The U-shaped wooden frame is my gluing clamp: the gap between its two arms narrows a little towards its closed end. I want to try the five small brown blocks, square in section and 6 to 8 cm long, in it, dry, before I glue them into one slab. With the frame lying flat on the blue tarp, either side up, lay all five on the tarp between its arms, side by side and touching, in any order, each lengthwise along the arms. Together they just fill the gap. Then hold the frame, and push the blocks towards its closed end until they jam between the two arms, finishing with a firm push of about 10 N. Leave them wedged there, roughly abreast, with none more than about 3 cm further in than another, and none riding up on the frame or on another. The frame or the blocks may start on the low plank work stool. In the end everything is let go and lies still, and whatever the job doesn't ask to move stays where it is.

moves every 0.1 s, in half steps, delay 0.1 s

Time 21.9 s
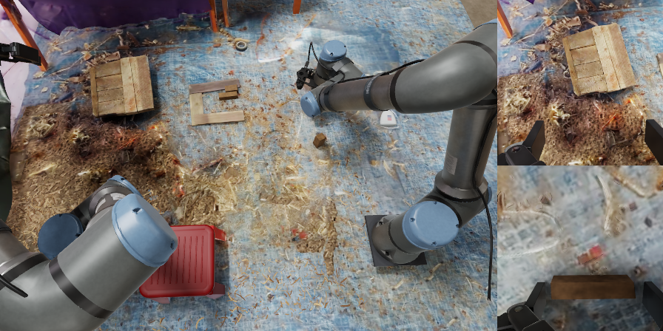C566 R570757427500600500534500594087 L368641380497587549600501503088

R501504499500500500460
R503504497500500500460
R503502497499500499460
R503502497499500499460
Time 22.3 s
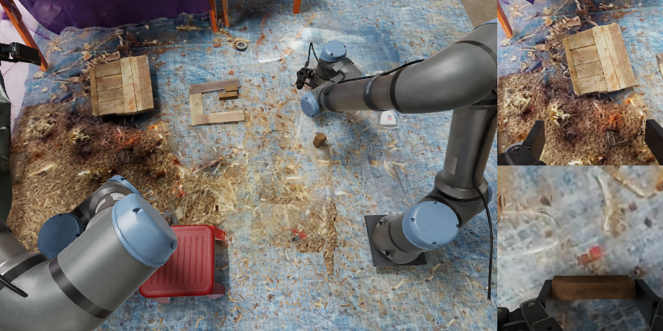C566 R570757427500600500534500594074 L368641380497587549600501503088

R503502497499500499460
hold
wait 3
R499472499
R496440499
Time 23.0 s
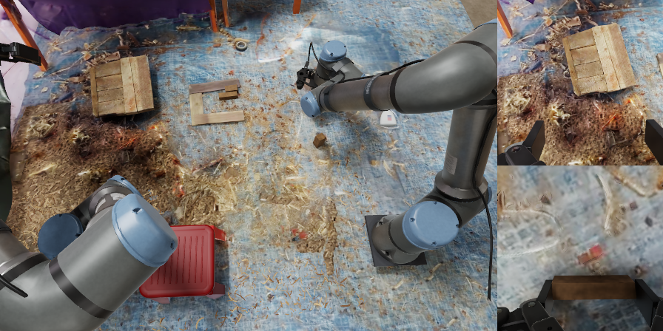C566 R570757427500600500534500594074 L368641380497587549600501503088

R448414505500518500490
R401414510500538500490
R353448514501556501490
R340480513501562501490
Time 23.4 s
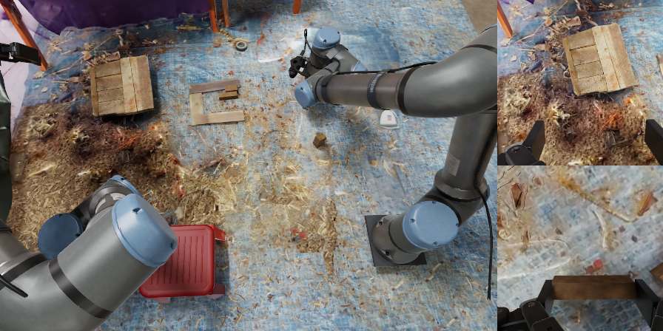C566 R556742429500600500551500586074 L368641380497587549600501503088

R329506513500564500490
R332508513499564499490
R332508513500564500490
R332508513500564500490
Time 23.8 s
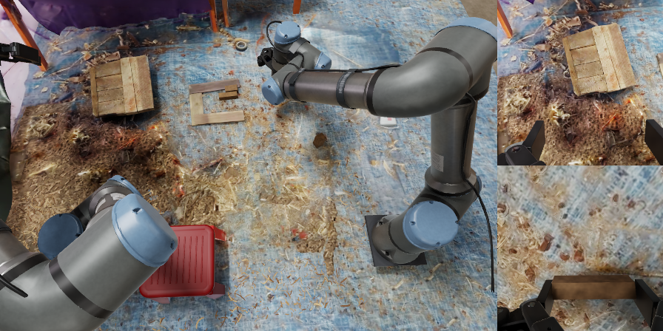C566 R525743431500600500581500558074 L368641380497587549600501503088

R332508513500564500490
R332508513500564500490
R350514511500552500490
R367520511500538500490
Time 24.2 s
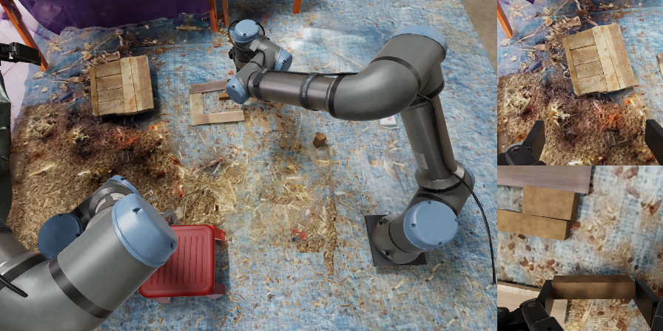C566 R495744434500600501597500522074 L368641380497587549600501503088

R412524507499518499490
R441520504499508499490
R477514500
R487506499
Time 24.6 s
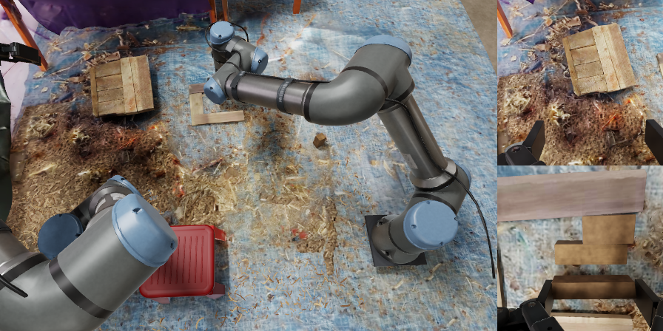C566 R482747435500600500599500515074 L368641380497587549600501503088

R500504497
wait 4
R501518499500498500490
R501536499501496499490
R501544499
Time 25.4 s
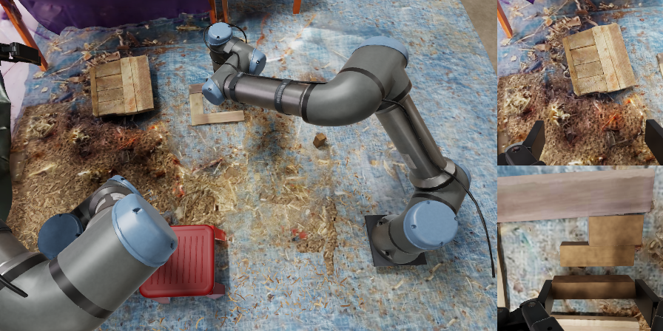C566 R482750434500600500599500515074 L368641380497587549600501503088

R500540500
R500526503
R499518504
R499508507
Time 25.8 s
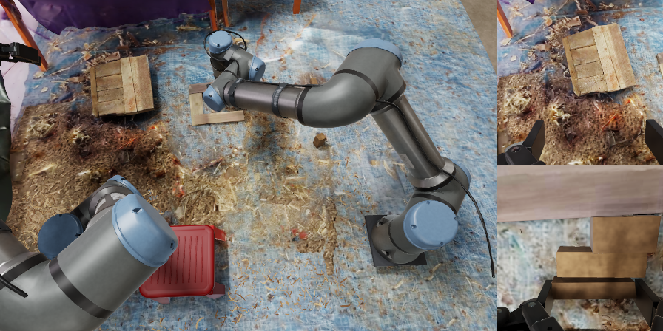C566 R482756434501600500599499516074 L368641380497587549600501503088

R499504510
R500500508500500500514
R501500504500500500513
R501500501500500500513
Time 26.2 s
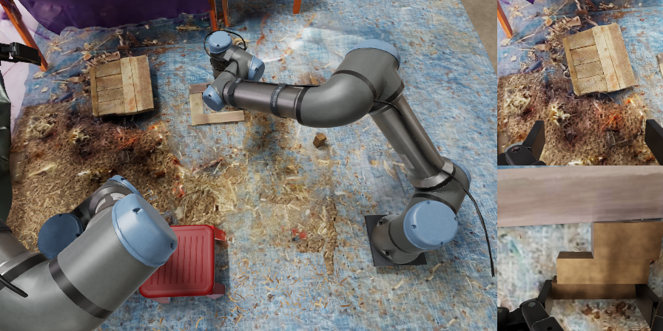C566 R482756435501600500599499516077 L368641380497587549600501503088

R501500501500500500510
hold
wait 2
R501466501
R501432501
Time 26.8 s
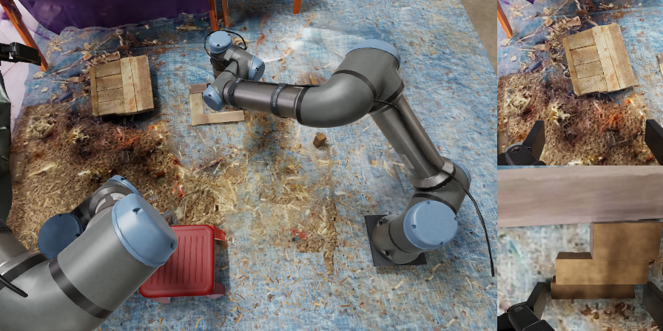C566 R482756435501600500599499516087 L368641380497587549600501503088

R547412512501524501500
R592418522501548501500
R645452531500572503500
R658478535499578501500
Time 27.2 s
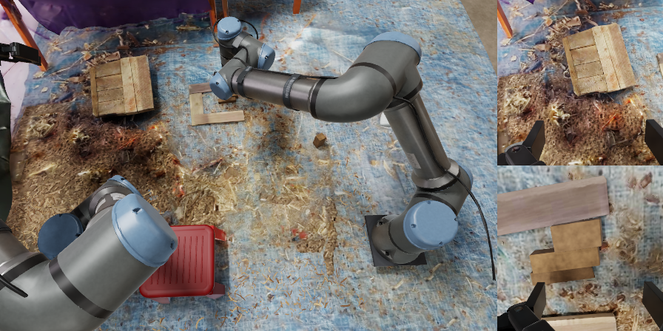C566 R496742439501600500600499492087 L368641380497587549600501503088

R669496535500584500500
R668494536500584500500
R670494536501584501500
R670496536501584501500
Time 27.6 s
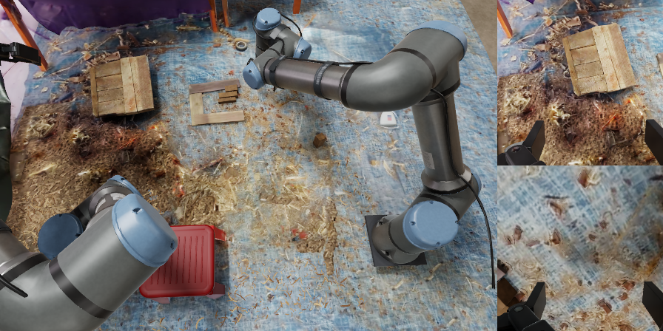C566 R527742445500600500582499443087 L368641380497587549600501503088

R669496535500584500500
R669496535500584500500
R653496534501578501500
R638496530501570501500
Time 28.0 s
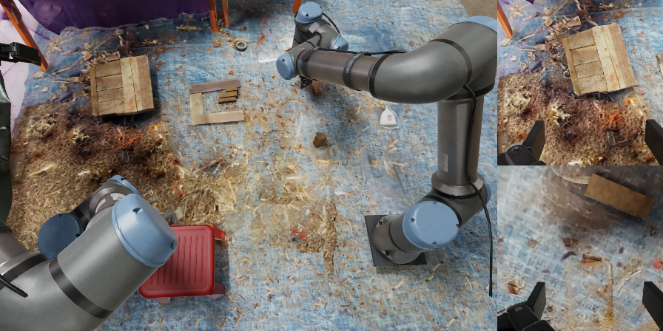C566 R557742452500600500542500409087 L368641380497587549600501503088

R594496521500548500500
R565496513500532500500
R526498505500512500500
R513496504
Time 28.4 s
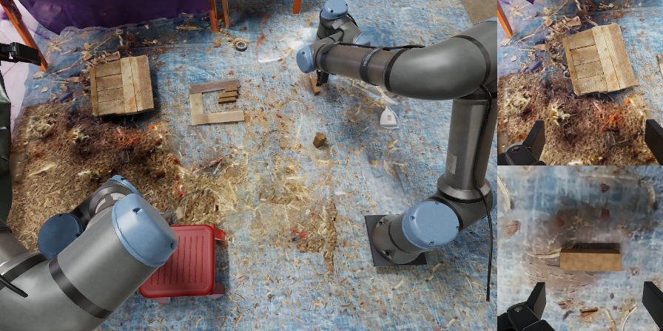C566 R571742454500600500519500402087 L368641380497587549600501503088

R499496501
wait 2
R501528499
R501558496501502501500
R503578494
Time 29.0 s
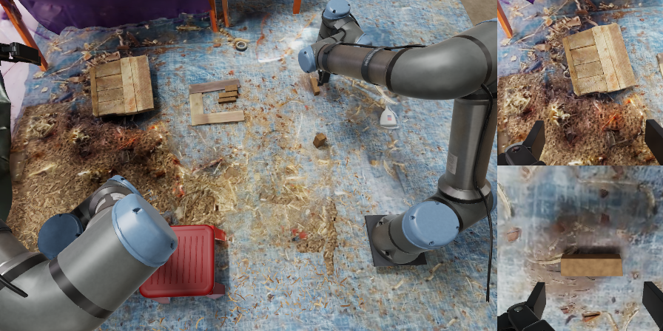C566 R571746455500600500519500402087 L368641380497587549600501503088

R503574494
R503556497
R501542499
R501520499
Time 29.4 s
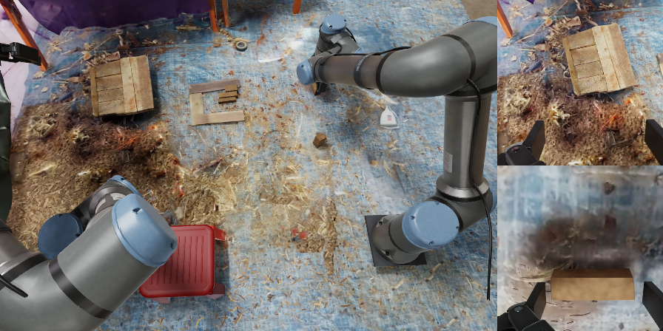C566 R571756454499600500518501402087 L368641380497587549600501503088

R501512499
R501504499499500499460
R501502499499500499460
R501502499499500499460
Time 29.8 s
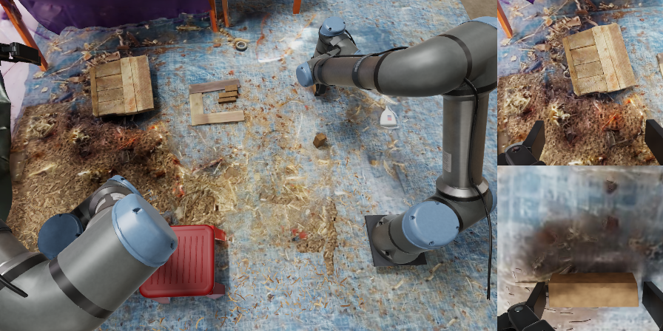C566 R572757454500600500518500402077 L368641380497587549600501503088

R500502500500500500460
R500502500500500500460
R500502500500500500460
hold
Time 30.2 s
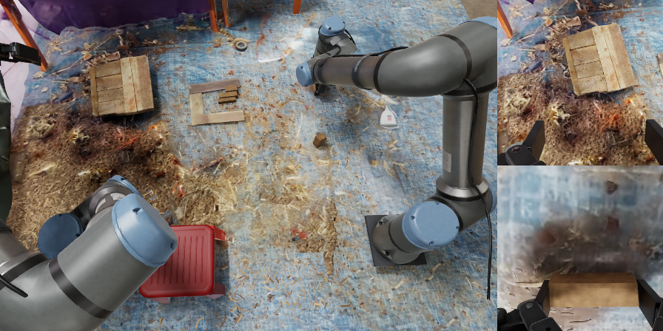C566 R571758454500600500518500402077 L368641380497587549600501503088

R499474499
R497444497
R466416492500484500490
R436408486501468501490
R391438472501440501490
